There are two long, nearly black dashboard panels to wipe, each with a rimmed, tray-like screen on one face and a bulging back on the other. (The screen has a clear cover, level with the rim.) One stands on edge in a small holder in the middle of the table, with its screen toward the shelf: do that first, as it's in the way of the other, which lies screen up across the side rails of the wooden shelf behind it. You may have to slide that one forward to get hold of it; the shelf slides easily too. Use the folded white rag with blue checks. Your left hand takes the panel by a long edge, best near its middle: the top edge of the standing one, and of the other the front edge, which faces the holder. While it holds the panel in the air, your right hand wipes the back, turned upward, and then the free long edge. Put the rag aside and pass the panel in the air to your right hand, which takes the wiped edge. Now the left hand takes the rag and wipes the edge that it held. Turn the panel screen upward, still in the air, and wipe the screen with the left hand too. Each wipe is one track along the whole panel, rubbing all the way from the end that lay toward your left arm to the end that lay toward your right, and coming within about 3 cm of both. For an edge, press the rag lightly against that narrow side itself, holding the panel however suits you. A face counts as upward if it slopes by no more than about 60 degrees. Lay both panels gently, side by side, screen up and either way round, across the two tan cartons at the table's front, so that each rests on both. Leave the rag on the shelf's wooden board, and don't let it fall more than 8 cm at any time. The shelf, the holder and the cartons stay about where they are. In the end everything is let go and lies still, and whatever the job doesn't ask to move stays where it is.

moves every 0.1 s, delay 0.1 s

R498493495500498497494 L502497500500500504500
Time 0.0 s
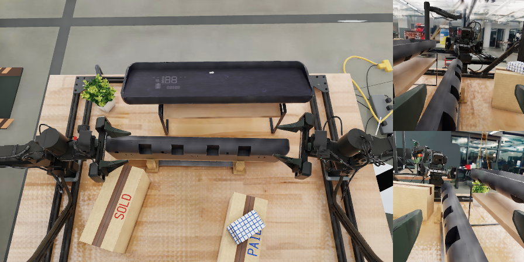C566 R555701332402493518518493598082 L451703327599490502501494400081

R495487490501495494494 L503495501501500507500
R490475478501490487500 L508489502502500514500
R485467470502487481500 L513488502503500520500
R481464459502483477500 L520485503503500525500
R478469455502482475500 L524487504502500527500
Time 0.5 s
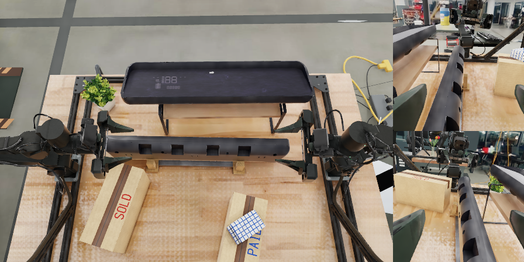C566 R550689323401513503502488599077 L455698328599512502502497400081

R477482449502482473500 L530492505502500528500
R476494446503483473500 L534497506502501528500
R478513444504484473500 L539503507501502528500
R480524444504484474500 L541509508500501528500
R484534447504486476500 L542518508499502528500
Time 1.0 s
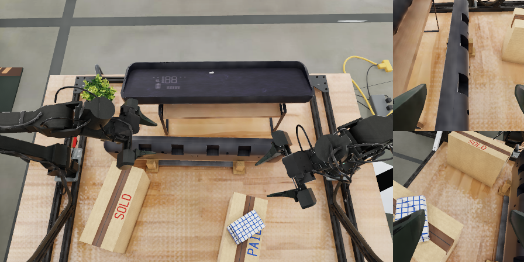C566 R538687296421558478466489594077 L472698331581559502501501400081

R488539449504487477500 L542523508499502528500
R492534462503491482500 L538529509499502527500
R495527471502493487500 L534530508499502524500
R497515485501497494500 L524525506498502517500
R499507494501499497500 L516517504499501511500
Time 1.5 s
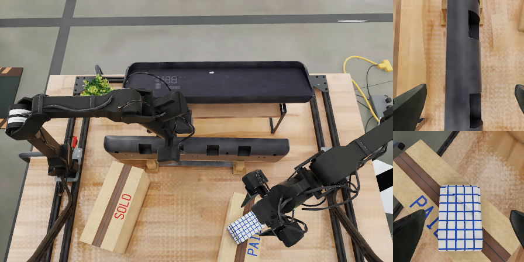C566 R533702277447580470448498586077 L491711335547588498498499400081

R501503499 L507508502499500505500
L502503501
hold
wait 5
R499503499 L501504499
R498506498 L502507500
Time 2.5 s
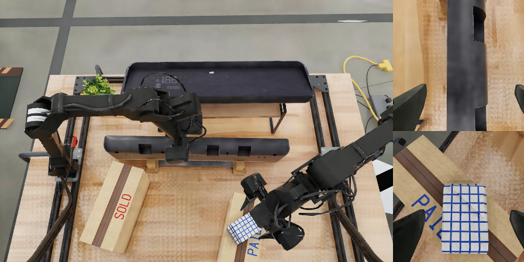C566 R533704276449581471448498585077 L494715336541591497498497400081

R495511498501500498500 L504514500
R493516496502500496500 L506520499
R492520495502500496500 L509526499
R491523495502500496500 L510529499
R491523495502500496500 L508527499
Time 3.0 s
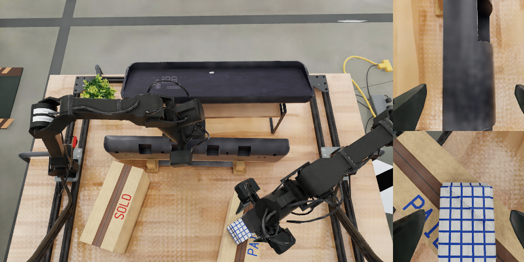C566 R530712274454584473448498585077 L497725336541591497497497400081

R492522495503500496500 L507523499
R494515496502500497500 L505516499
R496511497 L504511500
R497504499500500500463 L502505500500500501460
R499502500501500500463 L500502500500500501460
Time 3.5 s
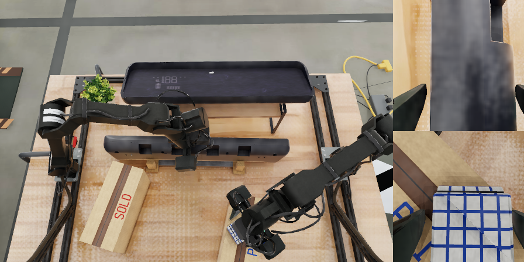C566 R528719272457587475448499585071 L499733336541591497497497400075

R500502500501500499476 L500500500500500500471
R500501500500500500486 L500500500500500500487
R500501500500500500486 L500500500500500500487
R501502500500500500486 L500500500500500500487
R500500500
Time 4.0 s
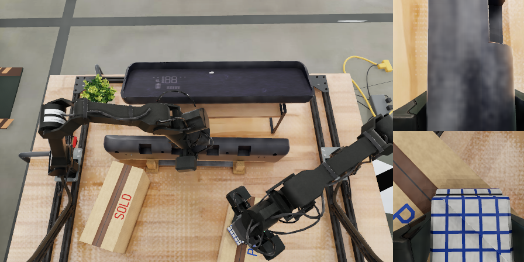C566 R528719272457587475448499585054 L499733335540591497497498400054

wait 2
R503494502 L500495500
R505487503 L500490500
R505477502501501501490 L501477500
R504471501502501503490 L501465500
R501473497503502505490 L502456500
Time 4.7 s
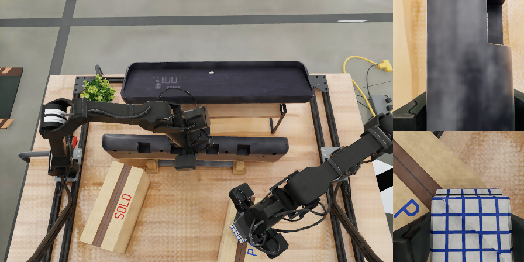C566 R529714273457587477448497586054 L498729336538593497498497400054

R498477495503503507490 L502453500
R497479493503504508490 L502451500499500498490
R497480493503504508490 L501451499497500497490
R497480493502504508490 L501449500490499495490
R498480493502504507490 L501446499485499494490
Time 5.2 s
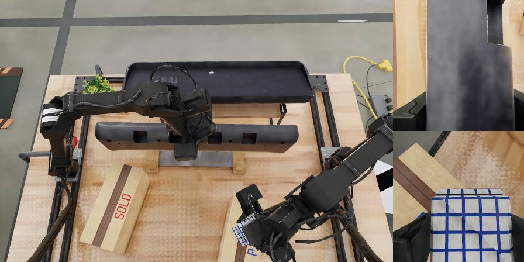C566 R528703270446583484454487588054 L499707336539592494498494400054

R498481493502504507490 L501446498480497492490
R499481494502504508490 L501448498477495490490
R500480494501504508490 L503457497478490490490
R500480494501504507490 L504464496480486491490
R501479493500504508490 L505470495482483491490
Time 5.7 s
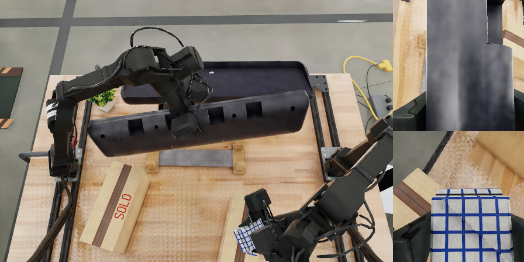C566 R528694266435575490462479590054 L501685336553579470507461408054

R501480494501504508490 L506474495482481491490
R502480495500504507490 L506476495483480491490
R501479494500503507490 L506475495483480491490
R502481495500504507490 L505477494484479492490
R503481495500504508490 L505479495486478492490
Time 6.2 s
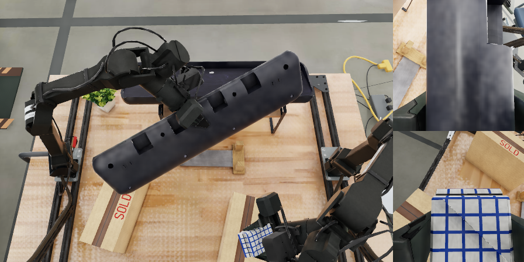C566 R529684263426567495470473592054 L504675333572563472530435431054

R504481495499503507490 L505484495490476494490
R504480495499503507490 L505487495493475495490
R504479496498504507490 L504488495495474495490
R505479496498503507490 L503490496494474495490
R505481497498503507490 L503491496494473496490
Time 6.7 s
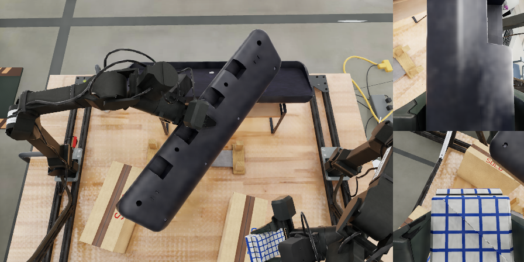C566 R531675260418557499479472594054 L507672330583556499550425457054

R505481497498503507490 L503490496495473496490
R506480497498504507490 L503490496495473496490
R506479497498503507490 L503490497495473496490
R501484497498503506490 L502491497496477496490
R497487498498502505490 L501491498496481496490
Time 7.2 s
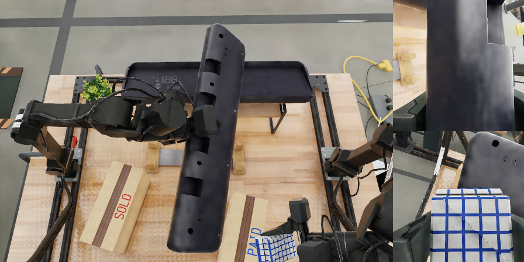C566 R533666259412547502487472595054 L509670328577555533561421488054

R487493499499501503490 L500492499498489497490
R480496499 L500493499498494497490
R477499500 L500493500499497498490
R478500499 L500493501
R484500499 L499493501
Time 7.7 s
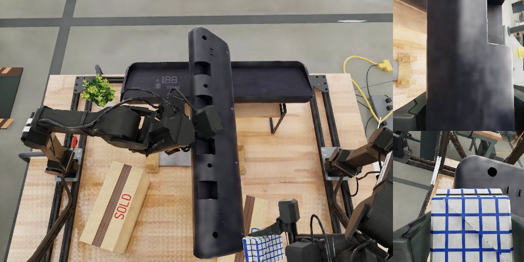C566 R525664258410544503490473596054 L510670327572555543561421499054

R489499500 L499493501
R495499500 L499493500
L499494501
L499494500
L499493500
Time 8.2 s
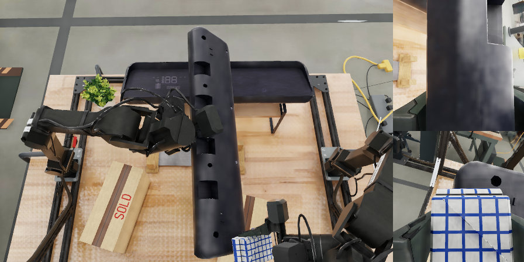C566 R521664258410544503490473596054 L510670327572555543561421500054

L499494500
L499493500
L499493500
L499493500
L499493501
L500493500
L499494500
R502508500501498501490 L499493501
R505515500501496501490 L499494500
R502513500 L499493500
R498507501 L499494501
R498503501 L499494501
R499502501 L499493500
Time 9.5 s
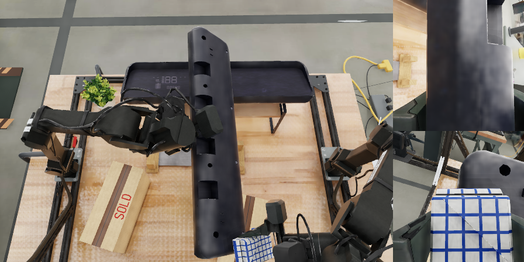C566 R522669258410543500487473595054 L510670327572555543561421500054

L499493501
L499494500
L499493500
L499493500
L499493501
L499493501
L499494501
L499493500
L499493500
L499494500
R499503499 L499494500
R497505499501500501490 L500494500
R498504500 L499493501
R499501501 L499492501
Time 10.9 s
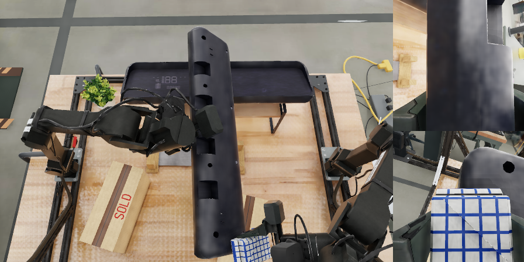C566 R521670258410543500487472595054 L510670327572555543561421500054

L499493501
L499493500
L499494500
L499495500
L499493501
L499493500
L499493500
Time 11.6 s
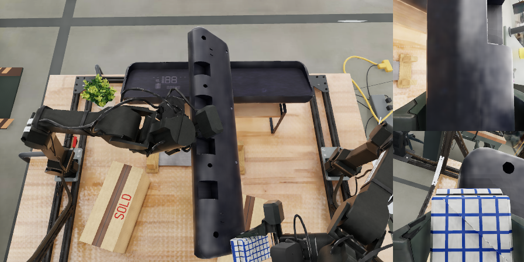C566 R521670258409542500487472595054 L510670327572555543561421499054

L500494500
L499493501
L499494500
L499494501
L499494500
L499493500
L499493500
L499493501
L499493500
L499493501
L499493500
L499493500
L499493501
R498502500 L499493501
R496505499 L499493500
R497504499 L499493500
R499502499 L499493500
L499493500
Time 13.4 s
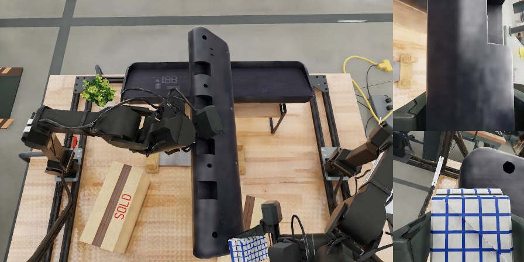C566 R520671258409542500487472595054 L510670327572555543562421499054

L499493500
L499493501
L499492501
L500494500
L500495501
L500497500
L500496500
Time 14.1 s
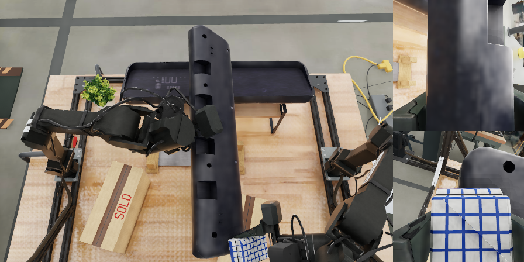C566 R520671258409542500487472595054 L510669327572554543561421499054

L500498500
L499497500
R499499503500501500490 L500497500
R497498505501502499490 L500497500
R498498512500503499490 L500497500
R500499518 L500498500
R502498523 L500497499
R502498526499502500490 L500497499
R501499527 L500497500
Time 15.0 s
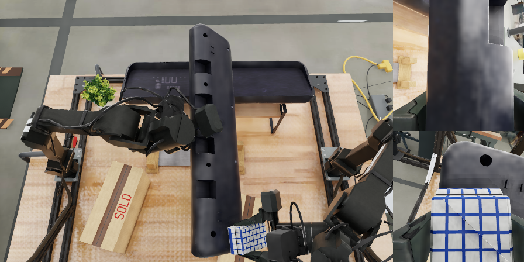C566 R520670265410543503490472596054 L510669328572554544561421499054

R500500527499502500490 L500497500
R500500527499502499490 L500498500
R500500527499502499490 L500497499
R500500526498502500490 L500498499
R500501526499502500490 L499498500
